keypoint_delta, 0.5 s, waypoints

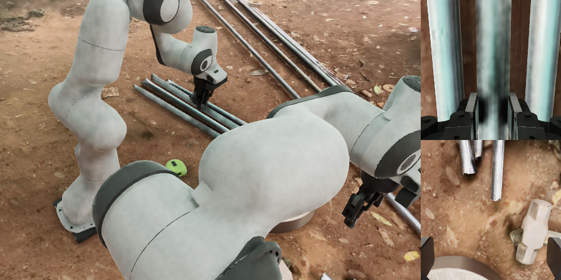R 332 676 508, -2 100 0, -78 -2 -62, 85. L -21 947 1232, -4 100 2, -66 -1 -76, 21. Camera 986, 1 68 74, 100 -1 0

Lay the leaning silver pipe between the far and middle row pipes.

L500501501492501490509501510
